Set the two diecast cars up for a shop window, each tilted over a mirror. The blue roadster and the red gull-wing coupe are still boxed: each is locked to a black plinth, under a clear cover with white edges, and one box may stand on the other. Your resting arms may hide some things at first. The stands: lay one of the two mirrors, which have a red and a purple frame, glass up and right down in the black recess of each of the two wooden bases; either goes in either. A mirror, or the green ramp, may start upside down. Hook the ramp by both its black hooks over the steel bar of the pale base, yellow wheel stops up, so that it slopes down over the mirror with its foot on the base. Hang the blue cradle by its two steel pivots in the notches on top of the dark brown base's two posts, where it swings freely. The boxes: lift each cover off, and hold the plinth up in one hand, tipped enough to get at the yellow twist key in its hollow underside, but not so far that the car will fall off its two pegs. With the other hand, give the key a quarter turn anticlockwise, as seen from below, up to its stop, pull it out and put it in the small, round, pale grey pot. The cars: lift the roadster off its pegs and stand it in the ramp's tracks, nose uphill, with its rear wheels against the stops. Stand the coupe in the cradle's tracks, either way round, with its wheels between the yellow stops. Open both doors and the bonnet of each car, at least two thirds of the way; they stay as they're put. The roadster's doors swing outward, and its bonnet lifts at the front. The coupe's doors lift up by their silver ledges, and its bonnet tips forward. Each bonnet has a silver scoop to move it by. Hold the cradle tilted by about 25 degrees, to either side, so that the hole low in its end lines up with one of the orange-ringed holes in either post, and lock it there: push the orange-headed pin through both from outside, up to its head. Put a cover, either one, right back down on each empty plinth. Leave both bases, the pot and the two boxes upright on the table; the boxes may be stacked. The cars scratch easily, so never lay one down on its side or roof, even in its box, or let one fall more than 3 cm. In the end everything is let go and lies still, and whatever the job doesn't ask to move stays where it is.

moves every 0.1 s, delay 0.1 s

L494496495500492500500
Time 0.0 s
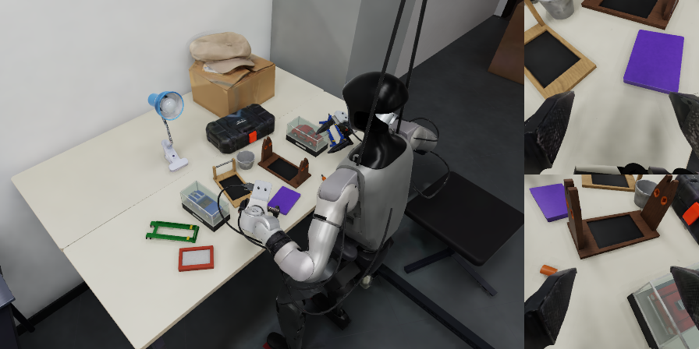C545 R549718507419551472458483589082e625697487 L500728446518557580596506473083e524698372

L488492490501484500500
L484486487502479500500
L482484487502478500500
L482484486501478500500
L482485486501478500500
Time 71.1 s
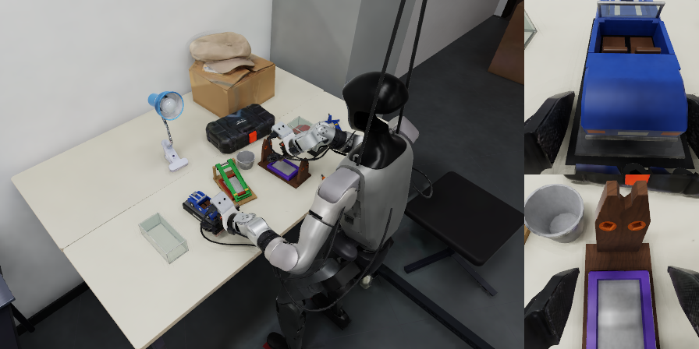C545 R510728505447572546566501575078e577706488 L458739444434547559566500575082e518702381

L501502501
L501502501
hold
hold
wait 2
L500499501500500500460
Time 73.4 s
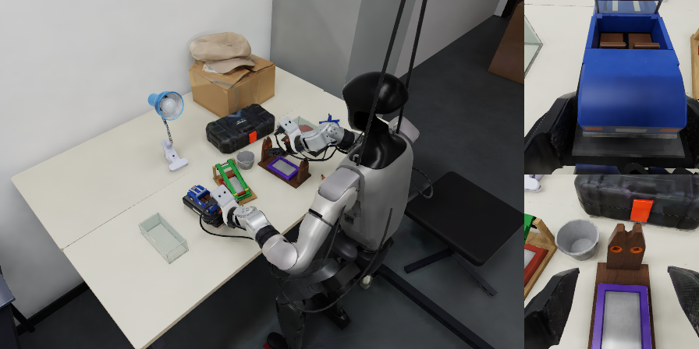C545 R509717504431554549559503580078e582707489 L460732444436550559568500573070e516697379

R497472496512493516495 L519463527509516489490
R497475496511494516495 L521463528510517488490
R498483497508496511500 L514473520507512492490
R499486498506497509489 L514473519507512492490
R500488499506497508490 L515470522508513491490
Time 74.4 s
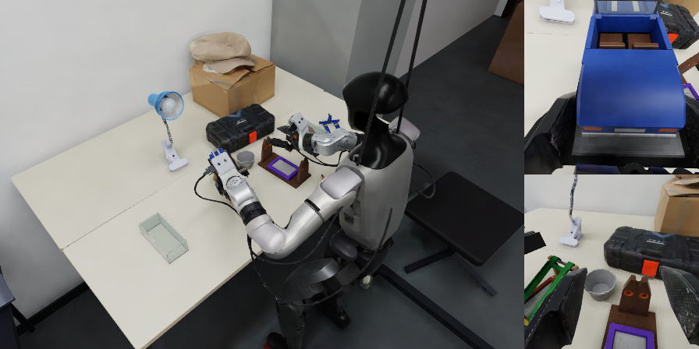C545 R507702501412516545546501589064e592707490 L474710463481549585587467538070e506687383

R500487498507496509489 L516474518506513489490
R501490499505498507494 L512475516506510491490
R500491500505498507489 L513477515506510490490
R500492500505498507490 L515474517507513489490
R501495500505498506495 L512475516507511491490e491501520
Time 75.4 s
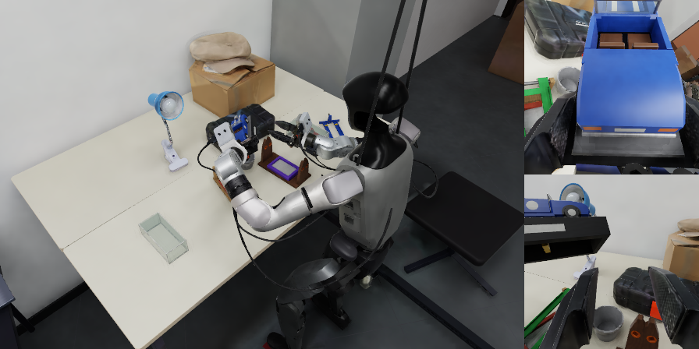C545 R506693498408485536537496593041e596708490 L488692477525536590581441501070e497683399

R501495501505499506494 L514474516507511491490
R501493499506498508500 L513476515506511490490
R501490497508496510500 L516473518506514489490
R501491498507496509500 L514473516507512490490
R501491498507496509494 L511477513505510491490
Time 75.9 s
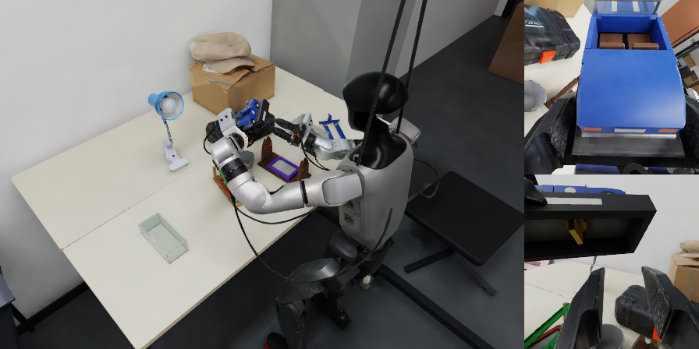C545 R506689498409471529533492594032e596708490 L495682485547524585570431481070e495679410

R500490498507496509494 L511478513505510491490
R500490498507497509500 L514473515507511491490
R500491498505498507500e496503496 L508481510505507494490
R500486497507497510500 L503488504503503497490
R500482498509496512500 L502490502503502499490
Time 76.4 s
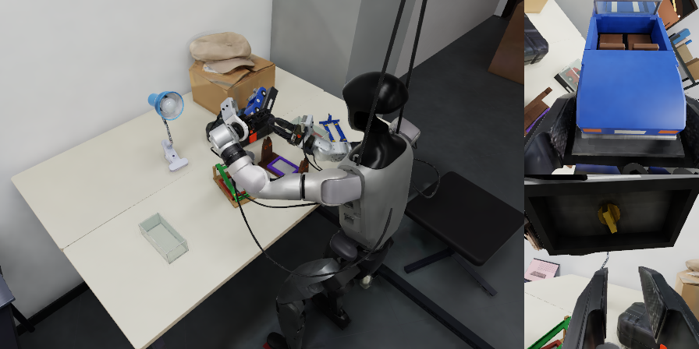C545 R506686496412459522529488595027e595709489 L499677490559515579559424471070e495674419

R500485499510496511500 L502489501504502499490
R500484499508496510500 L502488501504501499490
R500486499507497509500 L503488502504501500490
R500486499506497509500 L503487502505501500490
R500486498506498508500 L503488501504502499490
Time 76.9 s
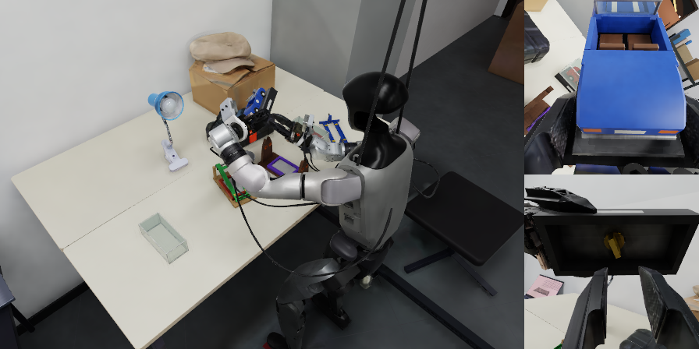C545 R506681495417445512525482595027e591709488 L499677490559515579558424471070e495674419

R500486498506498508500 L503491501503501499490
R500489499505498506500 L501496500
R500492500503499504500
R500495501
R500495500
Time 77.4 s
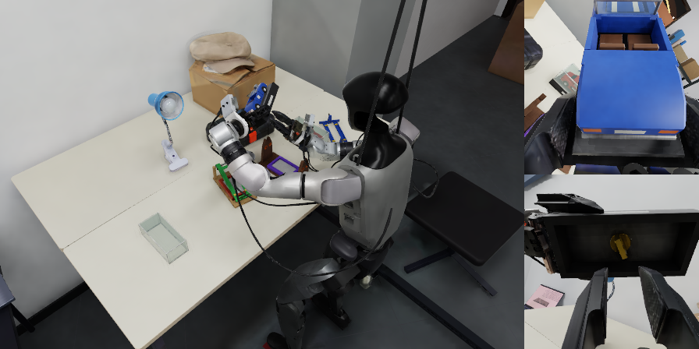C545 R506679494421439507524479595027e588709488 L500674491560512579558425468070e495673419

R500495501
R500494500
R500496500
R500498500
R500498501
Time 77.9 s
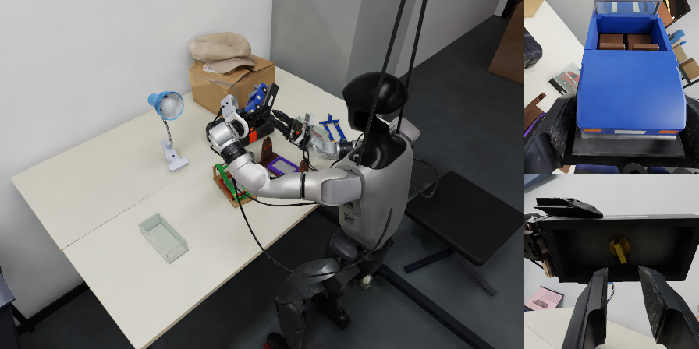C545 R506678494422438506524479595027e588708488 L500674491560512579557425468070e495673419

hold
hold
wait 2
R495495501
R490489502
R486488503
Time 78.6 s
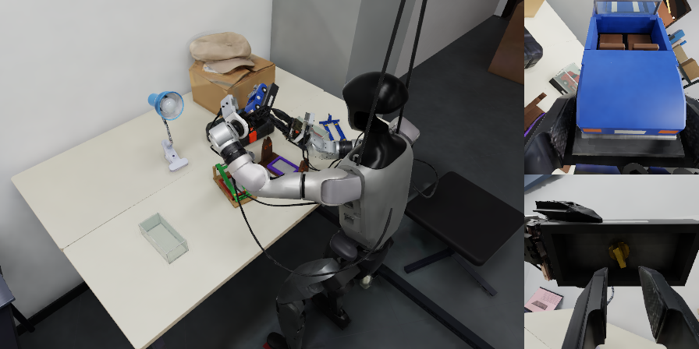C545 R505676494422437505524478594027e587708489 L500674490560512579557425468070e495673419

R486490504
R487492504
R488493504
R492496503
R496499502
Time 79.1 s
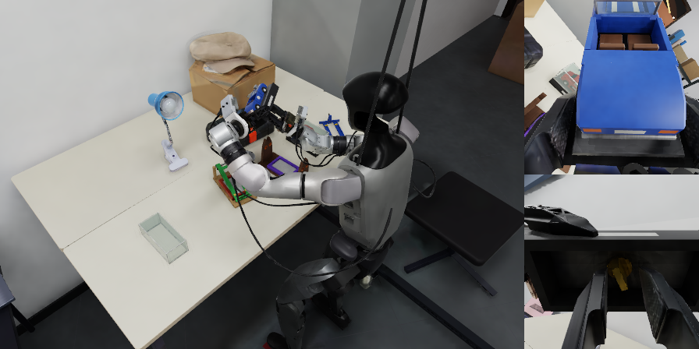C545 R500671495422437505524478594027e582706490 L500674490560512579557425468070e495673419

hold
hold
hold
hold
R500500500499500499474
R500500500499500500474
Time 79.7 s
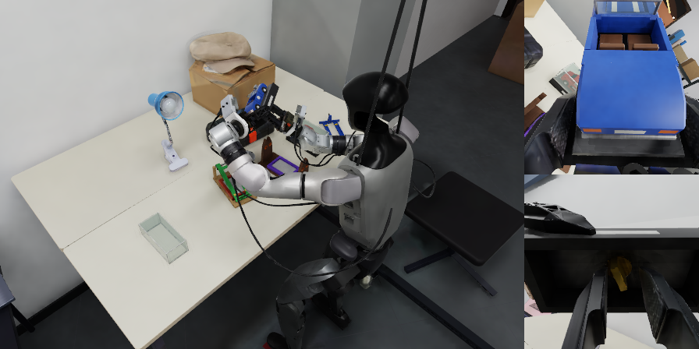C545 R499671496422438506524478594020e581705490 L500674490560512579557425468070e495673419

R501499500499500500488
hold
hold
hold
hold
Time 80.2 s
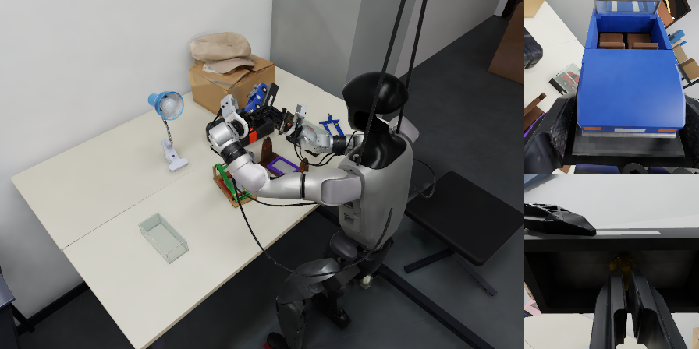C545 R499671495422438506524478595005e582705490 L500674490560512579557425468070e495673419

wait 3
R500501500514512498496
R500501500529524497496
R500501500540533496496
R499500500542535495496
R499498500543536495496
R499498501543536495496
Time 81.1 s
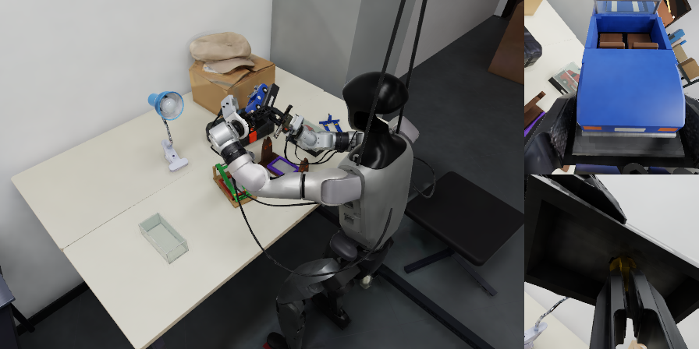C545 R499671495421439508552441562005e583704493 L500674490560512579557424468070e495673419

R499498501544536496496
R499498501544536496496
R499498501544536496496
R500498501543536496496
R500498501529524497496
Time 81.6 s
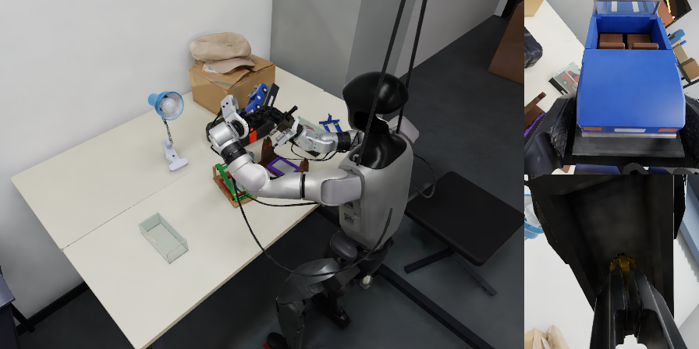C545 R499672495421439509559421485005e583703494 L500674490560512579557425468070e495673419

R500497501515512499496
R499497502505504500496
R499497502503503500496e499502498
R499497502502502500496
R500497502
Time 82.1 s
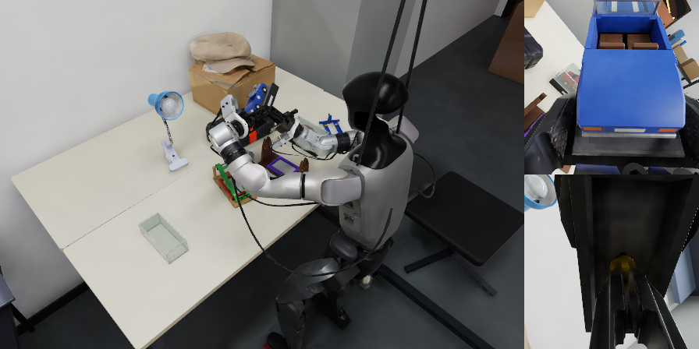C545 R499671494421439510554425463005e582702494 L500674490560512579557425468070e495673419

R500500502
hold
R501501502
hold
hold
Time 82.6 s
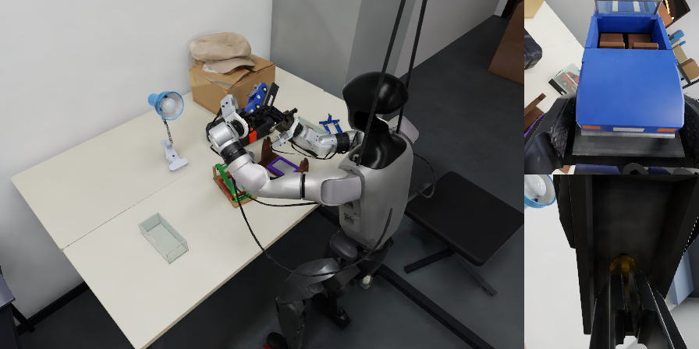C545 R499671494421439509554425461005e582703494 L500674490560512579557425467070e495673419

R503502501498499501496
R505503500496497501496
R507504500496497501496
R508504499497498501496
R505503500
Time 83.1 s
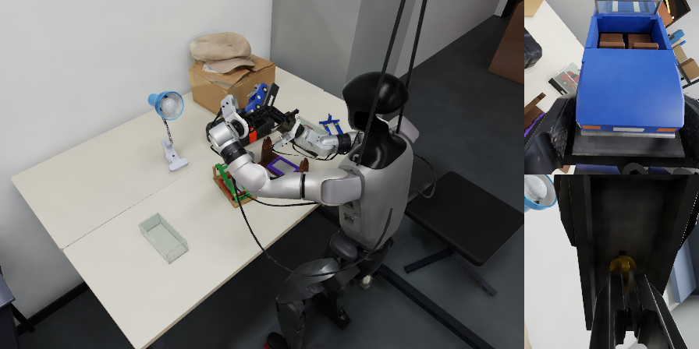C545 R500672494421439509555424464006e584703493 L500674490560512579557425468070e495673419

R505503500
R506504500
R506503500
R506504500
R507504500
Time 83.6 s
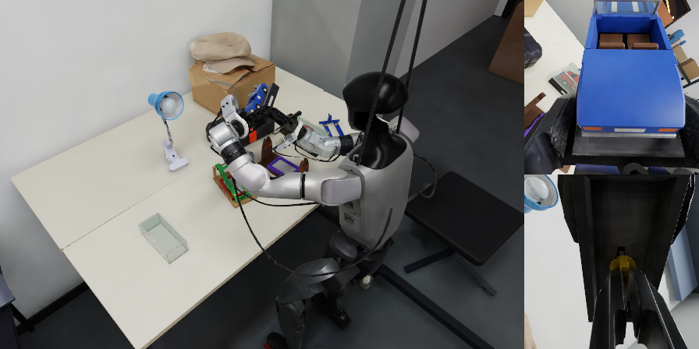C545 R502674494422439510555424465006e586704493 L500674490560512579557425468070e495673419

R505504499
R501503497
R500503497
R500503497
R499503497
R499503497
R499503497
R500503497
